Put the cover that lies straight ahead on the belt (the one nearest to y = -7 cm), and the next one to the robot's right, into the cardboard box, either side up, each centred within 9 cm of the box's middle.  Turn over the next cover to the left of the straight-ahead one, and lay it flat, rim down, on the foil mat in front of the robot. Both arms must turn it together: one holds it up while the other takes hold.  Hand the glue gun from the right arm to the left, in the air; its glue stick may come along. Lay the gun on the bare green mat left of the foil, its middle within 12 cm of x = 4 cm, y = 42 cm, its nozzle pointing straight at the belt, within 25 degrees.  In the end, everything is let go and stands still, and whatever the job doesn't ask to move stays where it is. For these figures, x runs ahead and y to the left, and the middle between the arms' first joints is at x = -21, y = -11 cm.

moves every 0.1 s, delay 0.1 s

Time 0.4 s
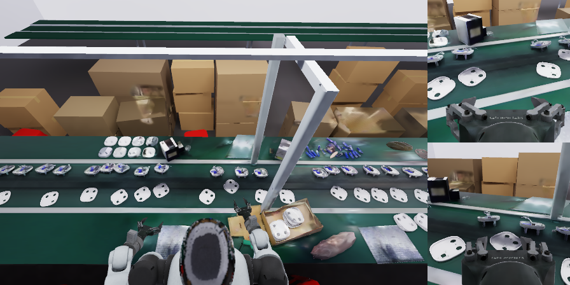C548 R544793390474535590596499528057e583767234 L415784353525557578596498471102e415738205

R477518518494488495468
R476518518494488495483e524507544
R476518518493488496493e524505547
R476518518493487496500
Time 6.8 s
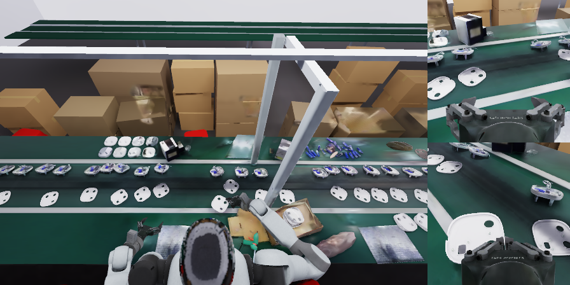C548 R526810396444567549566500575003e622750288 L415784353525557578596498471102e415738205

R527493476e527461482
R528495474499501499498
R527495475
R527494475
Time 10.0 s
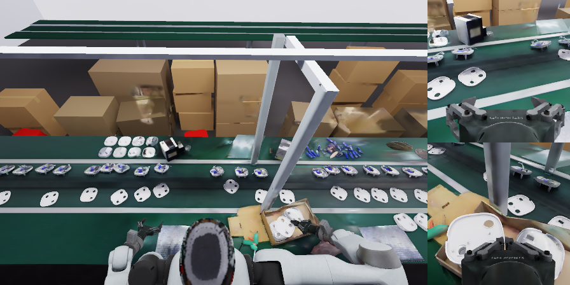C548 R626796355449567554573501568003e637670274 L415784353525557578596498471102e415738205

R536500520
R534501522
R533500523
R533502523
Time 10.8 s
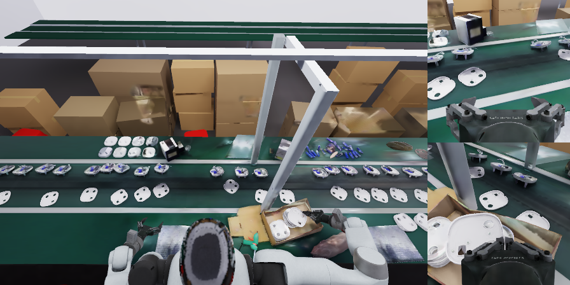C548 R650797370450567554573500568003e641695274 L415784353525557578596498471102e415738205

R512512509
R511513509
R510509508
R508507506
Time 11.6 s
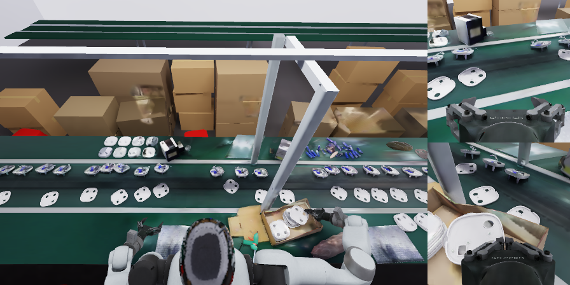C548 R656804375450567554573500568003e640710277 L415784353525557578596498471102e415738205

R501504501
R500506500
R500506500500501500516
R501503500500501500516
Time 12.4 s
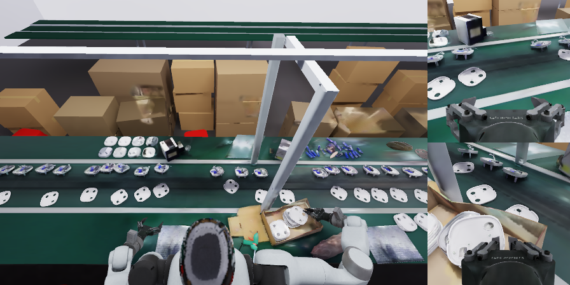C548 R657806376451567555574499567017e640711277 L415784353525557578596498471102e415738205

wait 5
R494488497
R488475495
R478478489
R468488485
R461498480498498501500
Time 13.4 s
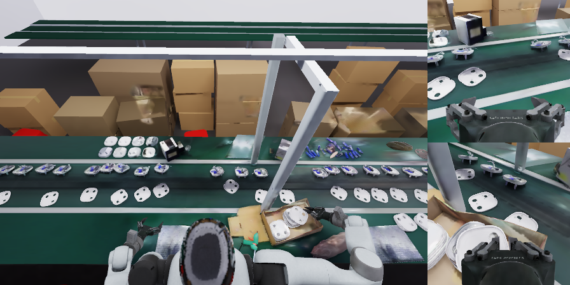C548 R650797374452566557575498566017e641696275 L415784353525557578596498471102e415738205

R462500480
R462502481
R463501482
R462501483
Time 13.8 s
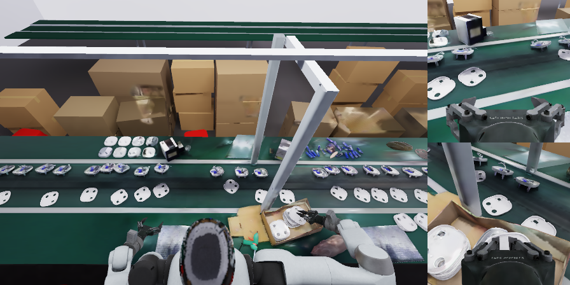C548 R637797367451567556575499566017e640681275 L415784353525557578596498471102e415738205

R462502483
R462501483499500501500
R463501483499501501500
R463501483499502501500
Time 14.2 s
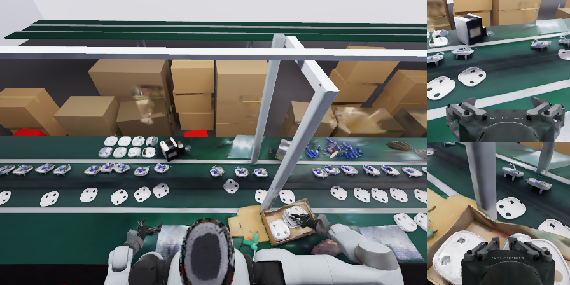C548 R625797362452567557576499565017e638673275 L415784353525557578596498471102e415738205

R462502482
R461501483499501501500
R462500485500502501500
R462500486500502501500
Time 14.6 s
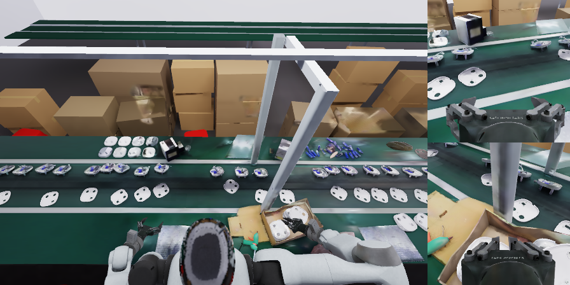C548 R612798357454567558578499563017e636666276 L415784353525557578596498471102e415738205

R461500486499502501500
R461500488e498496493
R460500489499502501500e499499493
R461498494
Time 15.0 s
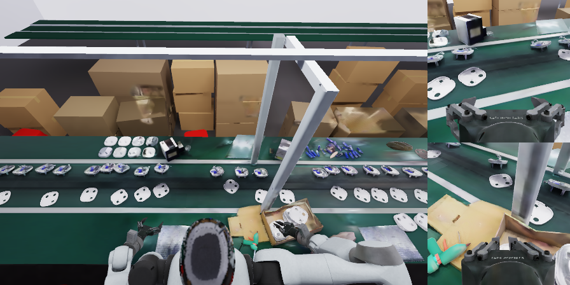C548 R598798352456567560580499560017e634663275 L415784353525557578596498471102e415738205

R458499493500502501500
R461499497
R458500499500502502500
R460501506
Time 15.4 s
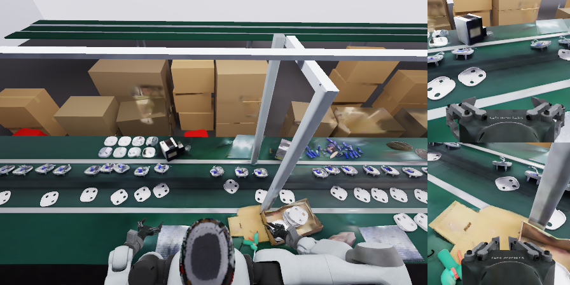C548 R584798350459568561583499556017e635665274 L415784353525557578596498471102e415738205

R460502510500501502500
R464502517500502501500
R466503521501502501500
R469503526501502502500
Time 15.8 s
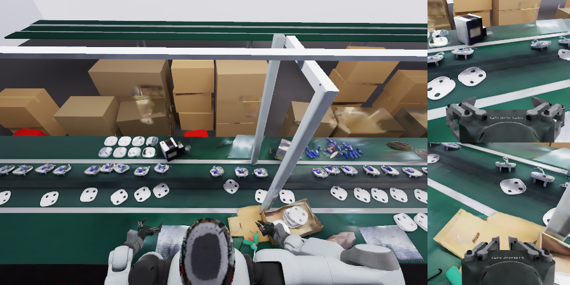C548 R571801355461568562584499553017e638675274 L415784353525557578596498471102e415738205

R472505528501502502500
R476505531502502501500
R479507531501503501500
R480506532501503501500
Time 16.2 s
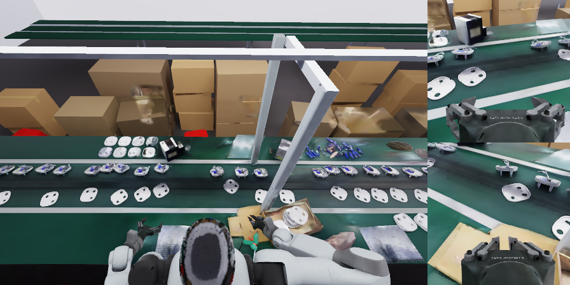C548 R560804365463568563586500551017e641693274 L415784353525557578596498471102e415738205

R481506533501503501500
R481507533501503501500
R481507533501503500500
R481507533
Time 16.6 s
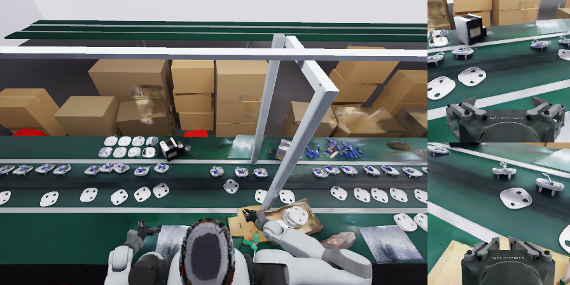C548 R553808377465568565588500547017e639713277 L415784353525557578596498471102e415738205

R481506534502502501500
R483507534501503501500
R482508532501503500500e481544515
R482507532501503500500e479541517
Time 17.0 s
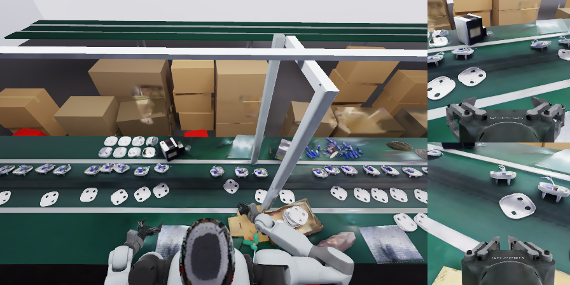C548 R544812391468567567590499544017e633733283 L415784353525557578596498471102e415738205

R481508532500503501500
R482508533501503501500
R482509532501503500500
R489506519
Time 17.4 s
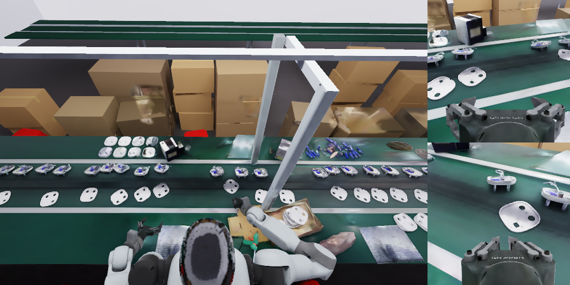C548 R538815402470567568591500541017e626745290 L415784353525557578596498471102e415738205

R490504517500502500500e492505520
R490506519e491504523
R488504520
R494503512
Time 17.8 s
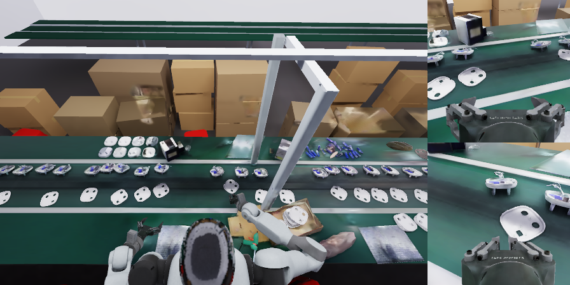C548 R533817409472567569592500538017e621749297 L415784353525557578596498471102e415738205

R495503509500501500500
R494503510
R493503510e496497516
R495502509501501500500e499494516
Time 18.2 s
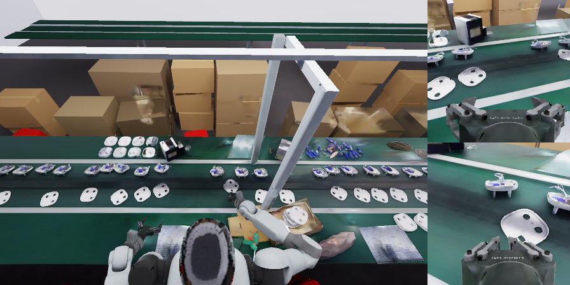C548 R530818413472567569593500537017e618751301 L415784353525557578596498471102e415738205

R497502508
R496502507
R495502507
R495501507500501500500
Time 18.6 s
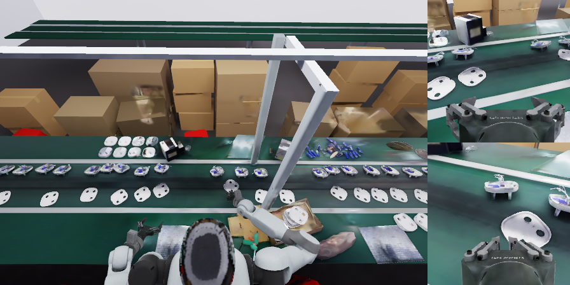C548 R530819415473567569593500537017e617751305 L415784353525557578596498471102e415738205

R497501504e499496509
R498500502e501494508
R502500502
R502500502
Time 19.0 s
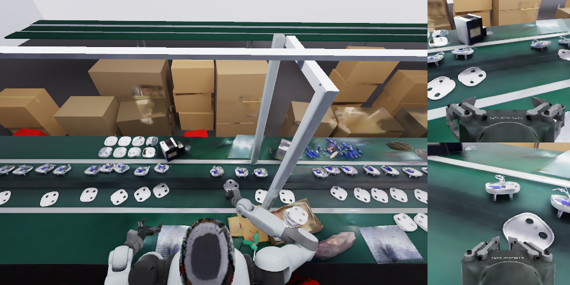C548 R528819416473567570593500536017e616750307 L415784353525557578596498471102e415738205

hold
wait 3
R496506510
R492511519
R489513524
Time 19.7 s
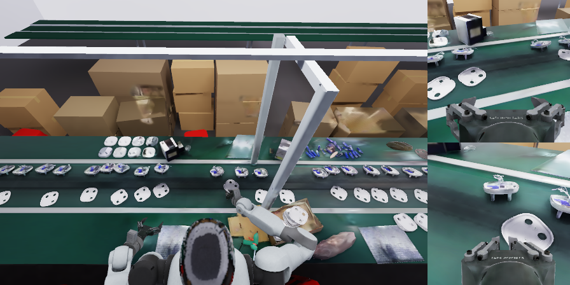C548 R527822420474567570593500536017e614751310 L415784353525557578596498471102e415738205

R489514524
R492516519
R494518513e489501514
R498515507e495498510
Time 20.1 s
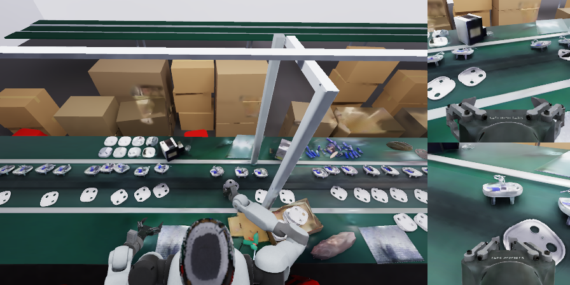C548 R524828428474567570593500536017e608754315 L415784353525557578596498471102e415738205

R498509503
R498505501
R497503500
R498503499500499500483
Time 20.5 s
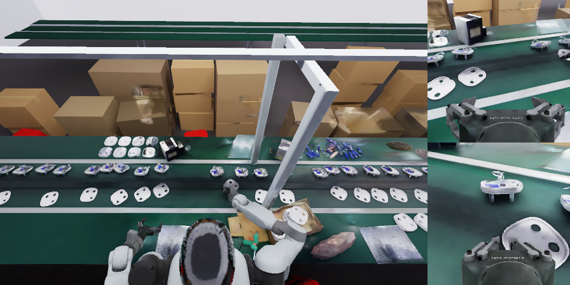C548 R524830429474566570593500535017e607753317 L415784353525557578596498471102e415738205

R498503498499499500483
R498502498499500500490
R499502498
R499502498
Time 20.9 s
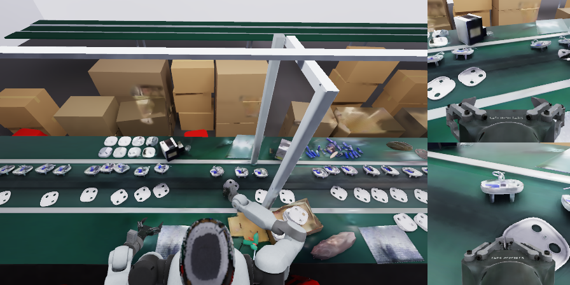C548 R524830429474566570593500536004e607753317 L415784353525557578596498471102e415738205

R499502498
R500490498
R500478497
R506463492
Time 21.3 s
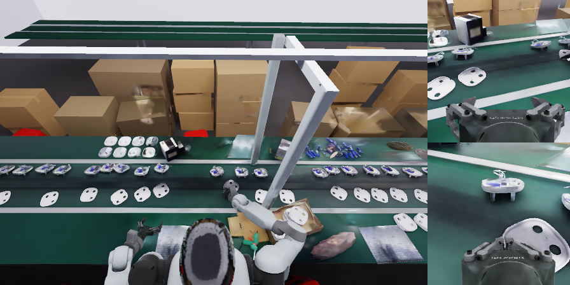C548 R524829428474568569593500536004e608753317 L415784353525557578596498471102e415738205

R511456487
R507471491e518484495
R500487498e507491501
R499495502
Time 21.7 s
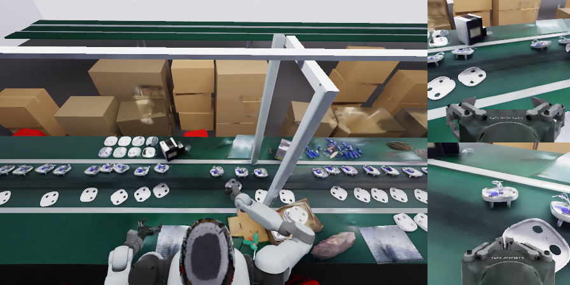C548 R527818424474568569593500536004e614748314 L415784353525557578596498471102e415738205

R501496503
R501496502
R501496502
R500497502
R500498502
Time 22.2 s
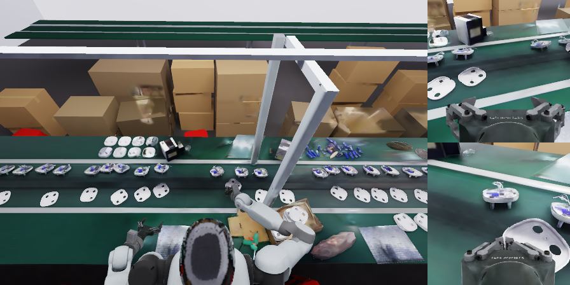C548 R527817424474567569593500536004e614748314 L415784353525557578596498471102e415738205

hold
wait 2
R505496487500498500497
R509492473500497500497
R512492465500496500497
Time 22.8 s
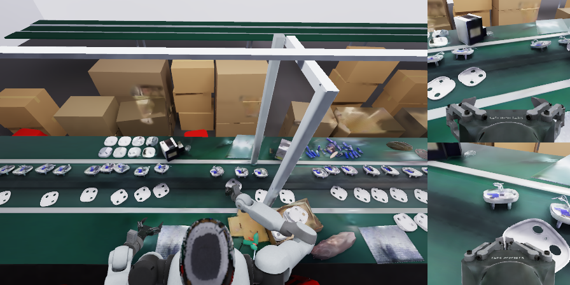C548 R529815420472567569593500537004e618745311 L415784353525557578596498471102e415738205

R509492464500496500497
R510493465500496500497
R509493464500496500497
R511493464499496500497
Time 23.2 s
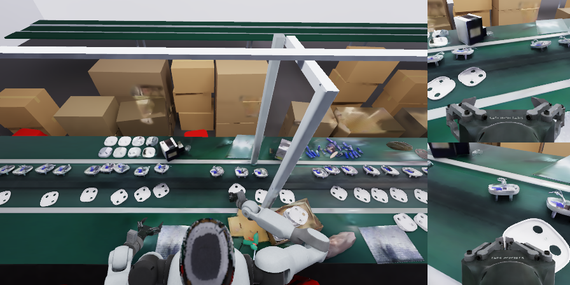C548 R533812408469566568591500541004e625739303 L415784353525557578596498471102e415738205

R510492464499495500497
R511492465500496500497
R510493464500496500497
R509493463499496500497
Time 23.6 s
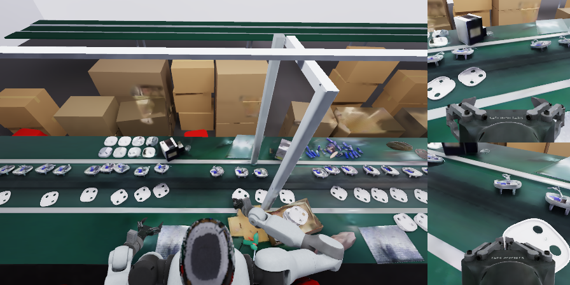C548 R538808393465566566588500547004e634728293 L415784353525557578596498471102e415738205

R510492464499496499497
R510492464499496499497
R510493464499496500497
R511493464500496500497
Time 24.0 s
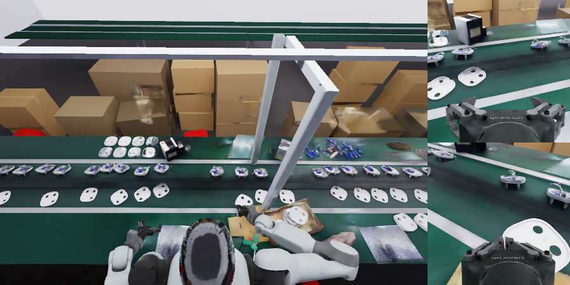C548 R542805381462567564586499551004e638718285 L415784353525557578596498471102e415738205

R512493464500496500497
R511494463499496500497
R511494464499496500497
R512494464499496500497
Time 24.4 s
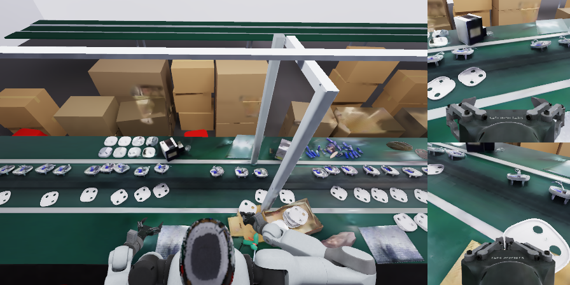C548 R547801368459566563583499555004e641703277 L415784353525557578596498471102e415738205

R514494465499497499497
R517494467498497499497
R519494468498496500497
R526496473499496499497
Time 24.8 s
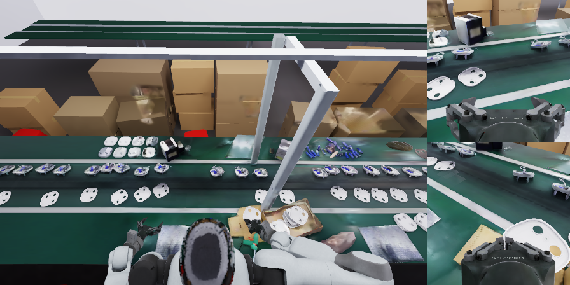C548 R553798355455566560580500560004e640687270 L415784353525557578596498471102e415738205

R529498474499497499497
R534499480499497499497
R537501484499497499497e491468499
R540502490500497498497e492474502
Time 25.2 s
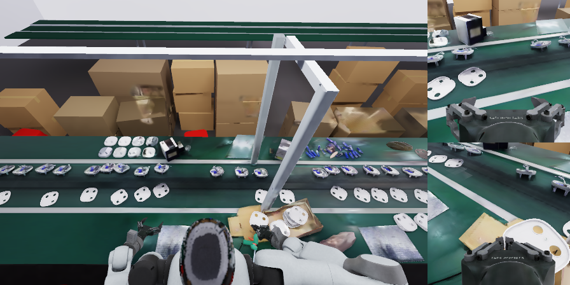C548 R563795346451566557577501564004e637673266 L415784353525557578596498471102e415738205

R540503492499497498497
R540502496
R541502498
R541503497
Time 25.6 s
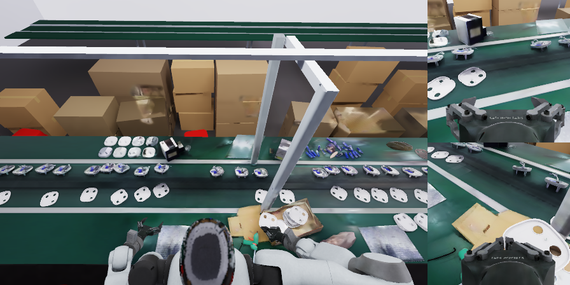C548 R578795344450566556574500567004e634665266 L415784353525557578596498471102e415738205

R541503497
R541504497
R540505496
R538508496
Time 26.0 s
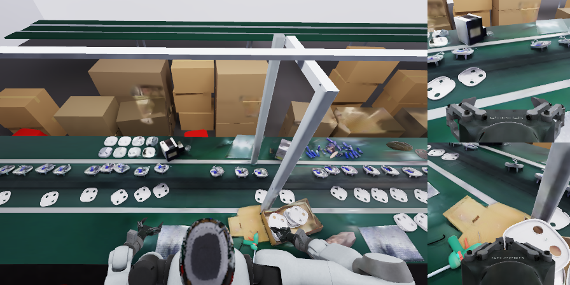C548 R592795343450566556574500567004e634663265 L415784353525557578596498471102e415738205

R533510497
R524510498
R516512498
R510513498
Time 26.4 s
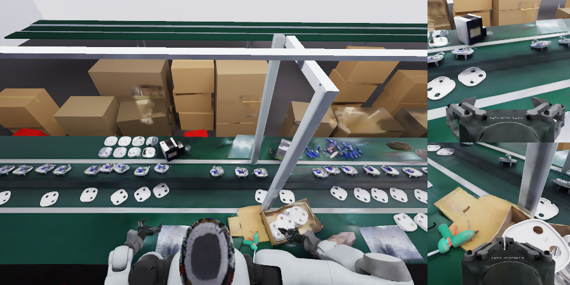C548 R604798343451567556575499567004e634665266 L415784353525557578596498471102e415738205

R507513498
R505511498e504512497
R504509498e503511496
R504508499
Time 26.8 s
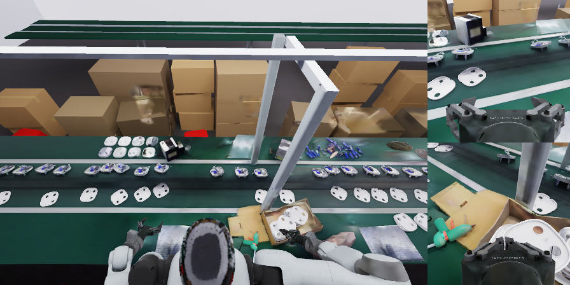C548 R606803343451567556575499566004e636669266 L415784353525557578596498471102e415738205

R504507499
R502507498
R500508499
R500506499
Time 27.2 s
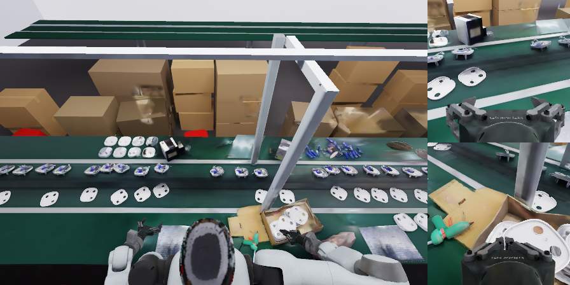C548 R607805343451567556575499566004e637672266 L415784353525557578596498471102e415738205

R500504498500499500515
R501502498500499500515
R500502498499500500512
R500502498499500500505
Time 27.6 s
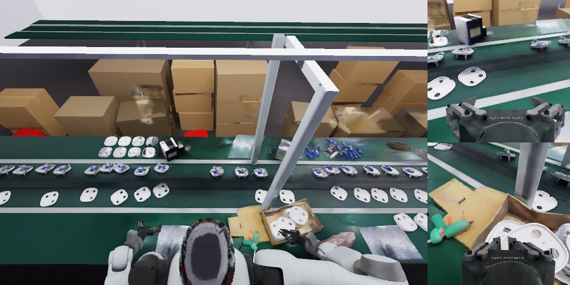C548 R608806343451567556574499567015e637673267 L415784353525557578596498471102e415738205

R500501499
R500501499
hold
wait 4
R494488501500499501500 L498507512499503501460
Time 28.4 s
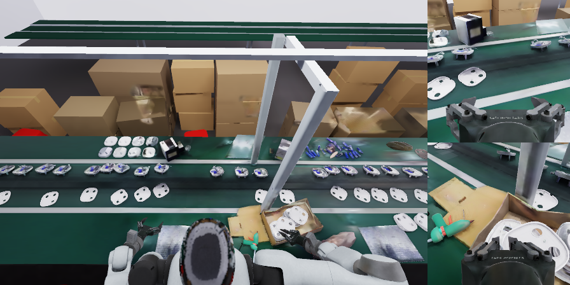C548 R608806342450567555574500567017e637672266 L415784353525557578596498471102e413739206

R488476502501497501500 L496515524498505501460
R479476506502497501500 L494519529498506501460
R471484507501497501500 L493520528497506501460e452502535
R465490506501497501500 L493520528497506501460e451496536
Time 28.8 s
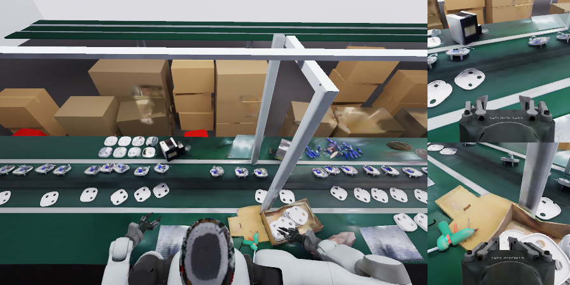C548 R602800343448566554572500569017e636669265 L414789362530559575593499464054e402743215

R465493507502497501500 L492521528497506502471
R464496506502496502500 L492521528497506502486
R463498507501496502500 L493520528497506501500
R463498507501497502500 L493520528497506501500e465491542
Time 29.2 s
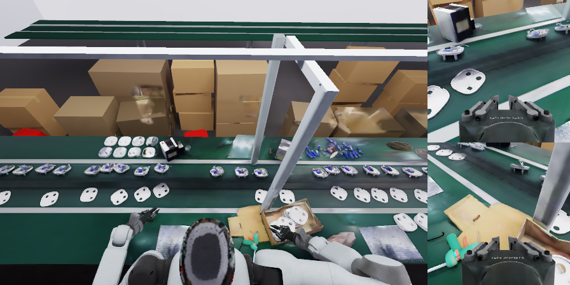C548 R589798346445564553569500572017e636669265 L412797374535563570589499455018e385743231

R463497508502497502500 L493520528497506502500e465486543
R463497506502496502500 L491522528497506503500
R463496506502496502500 L492521528497505501500
R463496506501497501500 L492520528497505501500
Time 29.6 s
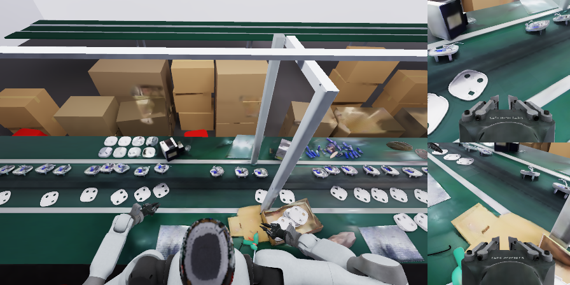C548 R575798348441562552566500575017e637674266 L410804386540566564585500447018e373740248

R463495506501497501500 L492520528497506502500e482490545
R462494506502496502500 L491520529497506502500e485490546
R463494505502496502500 L490521528497506502500
R463493505502497502500 L491521528497506501500
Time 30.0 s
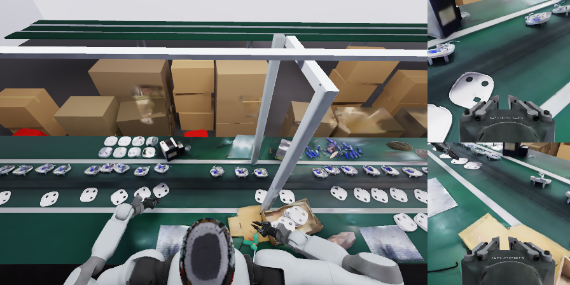C548 R561797350439561550563500578017e639679268 L408811398544569557580499440018e368738266

R463493505502497502500 L490520529497505501500
R477495502 L492513518498502501500
R480494502501498501500 L496506505
R479495503501498500500 L500502499
